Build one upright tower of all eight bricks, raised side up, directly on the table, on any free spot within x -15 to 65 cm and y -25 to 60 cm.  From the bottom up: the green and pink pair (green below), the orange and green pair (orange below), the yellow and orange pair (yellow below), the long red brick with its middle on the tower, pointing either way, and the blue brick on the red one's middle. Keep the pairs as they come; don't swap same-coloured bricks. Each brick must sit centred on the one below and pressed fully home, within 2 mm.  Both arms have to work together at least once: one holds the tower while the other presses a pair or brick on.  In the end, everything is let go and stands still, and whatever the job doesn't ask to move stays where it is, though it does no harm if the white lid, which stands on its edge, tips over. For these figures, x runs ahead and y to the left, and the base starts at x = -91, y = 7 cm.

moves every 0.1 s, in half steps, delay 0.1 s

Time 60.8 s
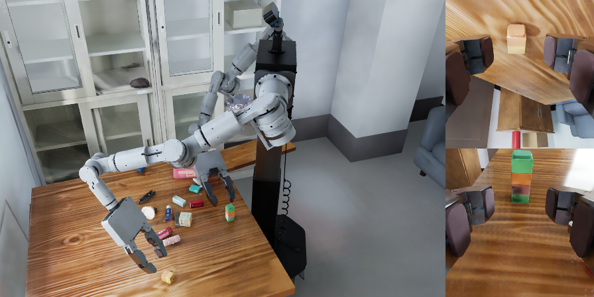C535 R501833621536538415408500461077e494746776 L437825522552583479538500593074e458715556 E500537

hold
R500500502500500500505
hold
hold
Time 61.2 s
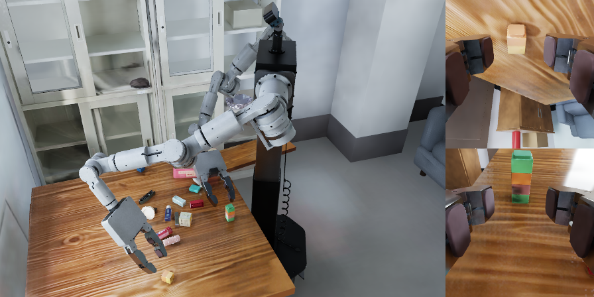C535 R501833621536538415408500461071e494746776 L437825522552583479538500593074e458715556 E500537

hold
R500500498500500500505
hold
hold
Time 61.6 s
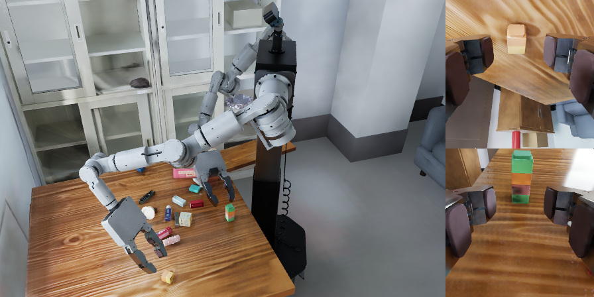C535 R501833621536538415408500461070e494746776 L437825522552583479538500593074e458715556 E500537

R500500500500500500507
hold
hold
R500500500500500500506
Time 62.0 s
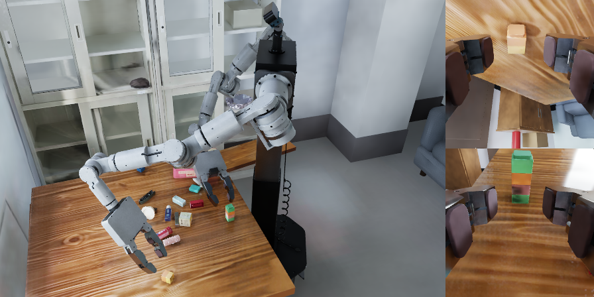C535 R501833621536538415408500461076e494746776 L437825522552583479538500593074e458715556 E500537

hold
hold
hold
R500500500500500500505
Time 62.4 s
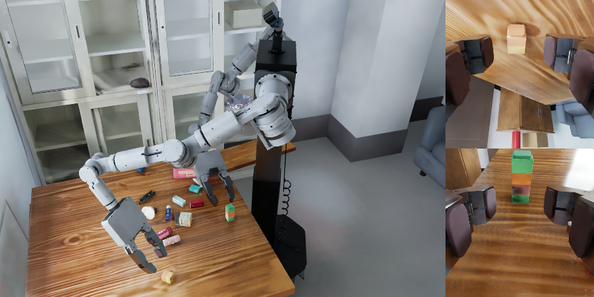C535 R501833621536538415408500461077e494746776 L437825522552583479538500593074e458715556 E500537

hold
hold
R500500500500500500507
hold
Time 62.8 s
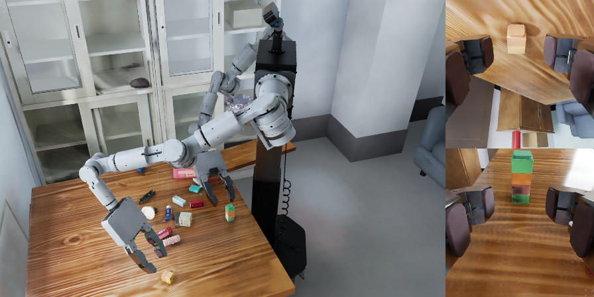C535 R501833621536538415408500461076e494746776 L437825522552583479538500593074e458715556 E500537

hold
R500500500500500500506
hold
hold
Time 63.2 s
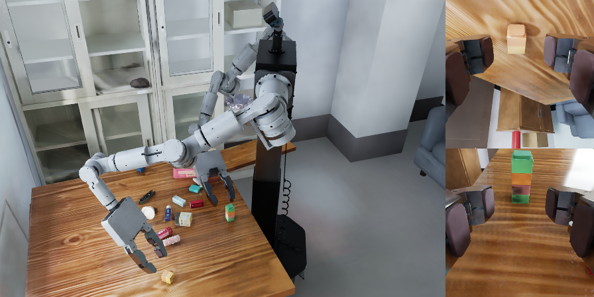C535 R501833621536538415408500461071e494746776 L437825522552583479538500593074e458715556 E500537

hold
hold
hold
hold
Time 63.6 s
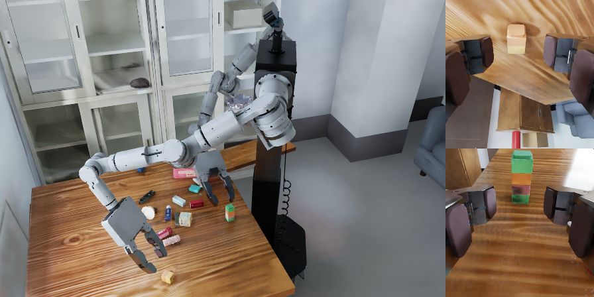C535 R501833621536538415408500461071e494746776 L436825522552583479538500593074e458715556 E500537

R500500500500500500506
hold
hold
R500500500500500500506
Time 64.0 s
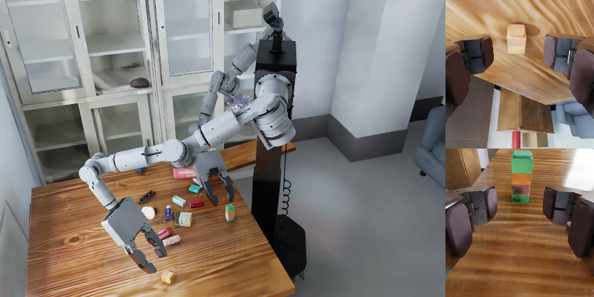C535 R501833621536538415408500461076e494746776 L437825522552583479538500593074e458715556 E500537

hold
hold
hold
hold
